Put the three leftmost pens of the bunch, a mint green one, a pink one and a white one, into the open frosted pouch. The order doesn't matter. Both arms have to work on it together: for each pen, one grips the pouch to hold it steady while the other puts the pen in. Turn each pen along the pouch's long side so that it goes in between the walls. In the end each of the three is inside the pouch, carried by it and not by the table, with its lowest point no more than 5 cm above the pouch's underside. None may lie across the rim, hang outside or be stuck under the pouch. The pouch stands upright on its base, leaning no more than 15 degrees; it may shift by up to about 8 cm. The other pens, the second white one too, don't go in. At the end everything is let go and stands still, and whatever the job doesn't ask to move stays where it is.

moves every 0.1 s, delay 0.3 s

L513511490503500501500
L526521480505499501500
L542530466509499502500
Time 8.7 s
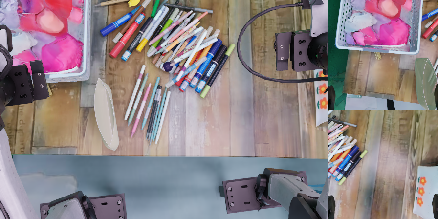C579 R561691319492588547599502513098 L424690302494588547599500514098

L550532460513497502500
L551537456513495502500
L547540457513492501500
L542541459514488501500
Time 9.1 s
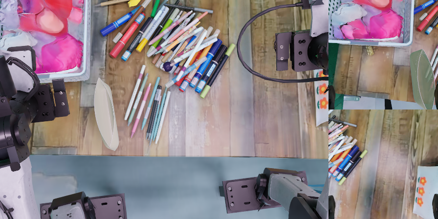C579 R561691319492588547599502513098 L434699295495586551600500510098

L537539463516483500500
L524543476518477499480
L521547488523476496480
L514546499520479494470
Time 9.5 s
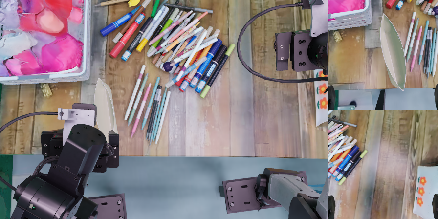C579 R561691319492588547599502513098 L456715276499582557600504496098

L505539508517482491479
L500516511513486490490
L497502507508493495500
L498496505506496497500
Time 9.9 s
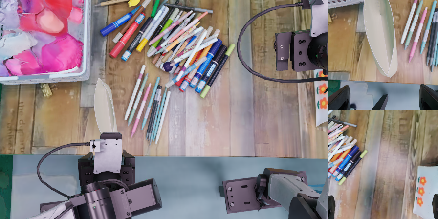C579 R561691319492588547599502513098 L463733270489575565599508507063

L499497504505498498500
L500497504504498498500
L500497503504499498500
L500497502503499499500
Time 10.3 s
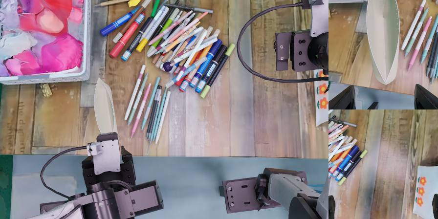C579 R561691319492588547599502513098 L463736271487572568599503516059

L500498502
hold
hold
hold
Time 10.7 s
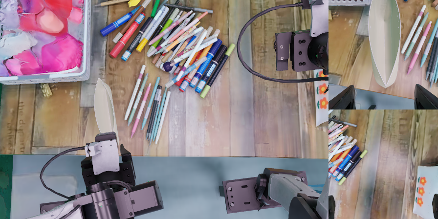C579 R561691319492588547599502513098 L462736272487570570598501517059

hold
L501510501
L502520503
L499524506
L496522508498501504500
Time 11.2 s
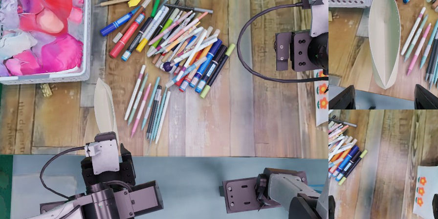C579 R561691319492588547599502513098 L463736273488569571598500518059

L493518510498501505492
L493516510497502505492
L494511505497503505500
L496507500496504505500
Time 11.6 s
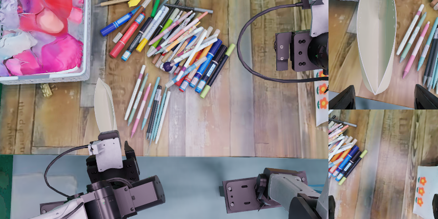C579 R561691319492588547599502513098 L464742275489568572598496519057

L498504498496503503500
L499503499497501501500
L499503499497501500474
L500502499498501500474
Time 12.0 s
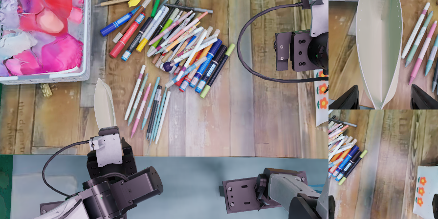C579 R561691319492588547599502513098 L463745277487568572598500518051

L500502499498501500488
L500502499498500500492
L500502499498500500492
L501502498498500500492
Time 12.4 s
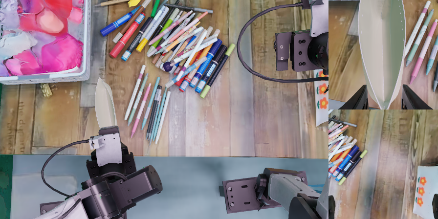C579 R561691319492588547599502513098 L463745277488569572599500517034

L501502498
L501502498
L501502499
hold
L499502498498504502490
L499502497497508504490
L496503496496514504490
L494504495496519504490
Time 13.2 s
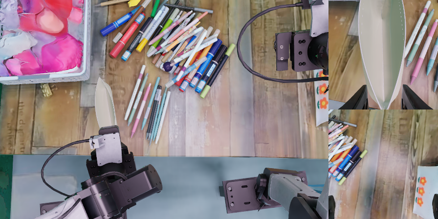C579 R561691319492588547599502513098 L463745277487569572599501517034

L492506494496522503490
L494506495496524503490
L497505495497523503490
L499505496498522503490
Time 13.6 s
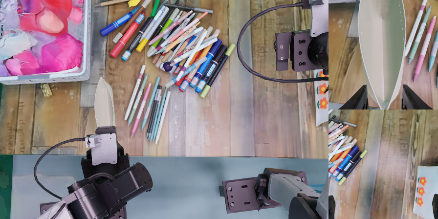C579 R561691319492588547599502513098 L460745277494570571600501508034

L501505496498521502490
L502504497499520502490
L504504497500519502490
L505503498501519501490
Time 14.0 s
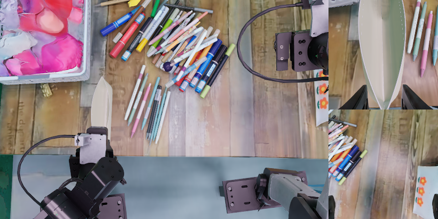C579 R561691319492588547599502513098 L456744277504570571600499495034

L505503498501518501490
L506502498501518501490
R483508496499502501495 L506502499501518501490
R466516492499504503495 L506501499502517501490
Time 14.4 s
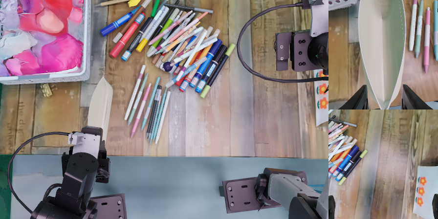C579 R561691319492588547599502513098 L453744277510570570599499486034

R446524486498508505488 L505501500502517502490
R438524481499513506491 L503500500503517502490
R436527480499518507487 L500499501503517503490
R437529482499521508491 L500498502504518503490
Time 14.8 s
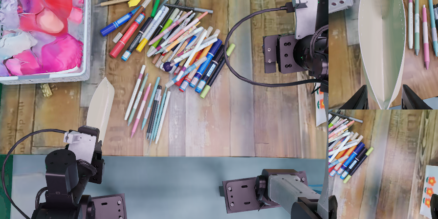C579 R553696318490589544599503516091 L452744278517570569597499478034

R438529484499523508487 L498497502504519505490
R438529485498524508491 L496496503505520506490
R437533487497524507487 L492497503504520506490
R436535487497523507491 L488497503504519506490
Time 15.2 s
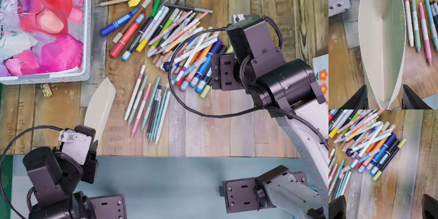C579 R527707312487590542599509511074 L449745278523569568595499469034

R435534487498522507487 L485497503504518506490
R434533486499521508491 L484497503503518507490
R434534487499521508487 L480498504503516508490
R432532489500520510490 L476499505502513508490
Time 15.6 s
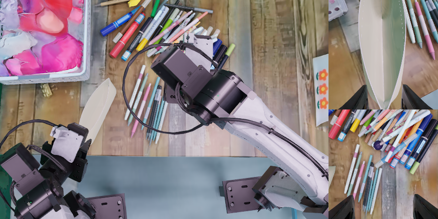C579 R503718306487591540599515497057 L446745280533569565590498457034

R438535496501517510492 L477499504501509508490
R445540501502514509500 L479499502500505507490
R464536505502510506500 L484499501500503507490
R477530506502507503500 L488499500500502507490
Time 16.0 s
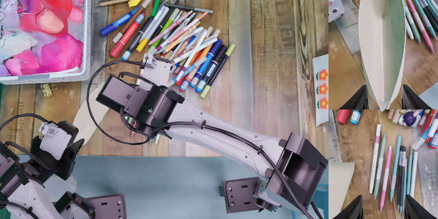C579 R481735301489592538596519482041 L442745281543568560584494446034

R488513505503504502500 L492499500500502507490
R494505503503503501500 L492499500500501507490
R497501502503502500500 L492499500499501506490
R498500501 L493499500499501506490
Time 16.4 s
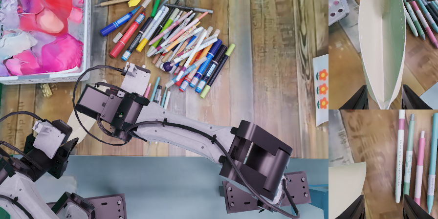C579 R470748302487591539593524474039 L439745281544567559583495444034

R498500501 L493499500499500505490
R498500501 L496499500500500503490
R498500501 L497500500
R498500501 L498500500
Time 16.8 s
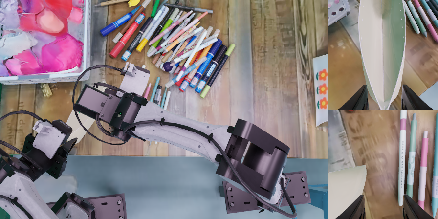C579 R469749303487591540593525473039 L438745281543569559582497443034

R498499501
R498499501
R498498501
R499498500
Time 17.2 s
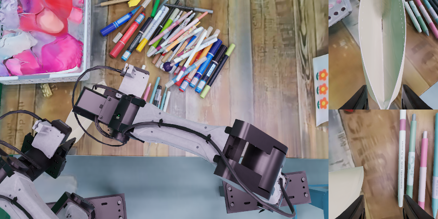C579 R469749303488590541593525472039 L437745281542569559582499443034

R498498500
R501513499498500497476
R505528498497500492476
R507537497496500490489
R507537497496500490500
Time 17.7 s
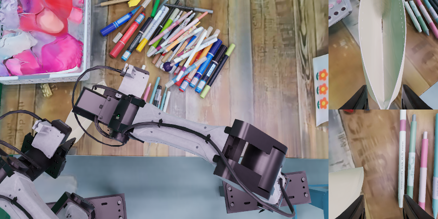C579 R469750303489590541593524472032 L437745281542570559582499443034

R506526498497500493500
R504518498498500495500
R502509499
R501505499
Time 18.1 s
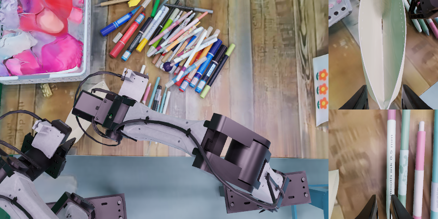C579 R471761302499593537595513471015 L437745281542570559582499443034

R501503500
R501503499
R502503499
R502503499
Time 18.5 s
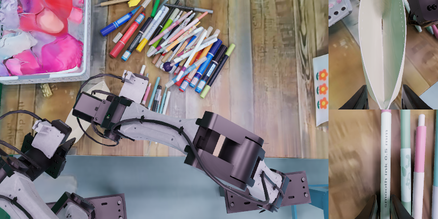C579 R472764302501593536595510471015 L437745281542570558582499443034

R502503499
R502503499
R502503499
R502503499
R502502499
R502503499
R502502499
R502502499
R502502499
R502502499499500499485
R502502499499500499485
R501502499499500499494
R501502499499500499494
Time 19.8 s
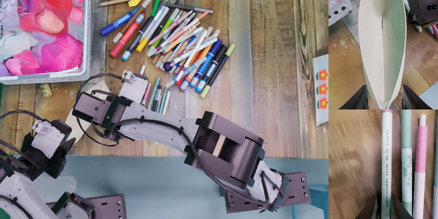C579 R472764302501593536595510471011 L437745281542570558582499443034

R501502499499500499494
R496481501502500505494
R492459503504500511494
R493439498498501513494
R493418494493502516494
R481405492484505523494
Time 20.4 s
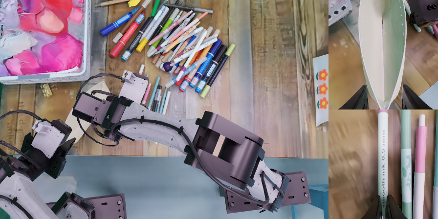C579 R472764302501593536595510471007 L437745281541570558582499443034

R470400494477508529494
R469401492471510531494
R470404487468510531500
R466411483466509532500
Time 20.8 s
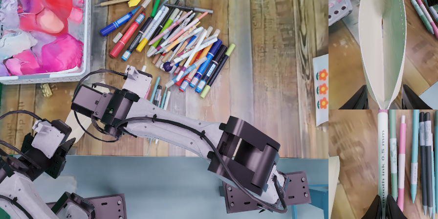C579 R473748298497597525594512467004 L437745281541570558582499443034

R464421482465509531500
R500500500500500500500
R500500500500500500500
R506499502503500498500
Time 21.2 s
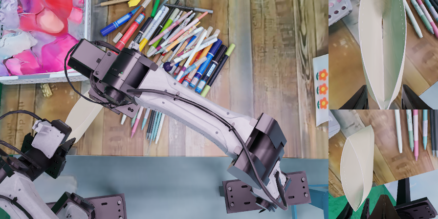C579 R466722296473596497584522451000 L437745281541570558582499443034

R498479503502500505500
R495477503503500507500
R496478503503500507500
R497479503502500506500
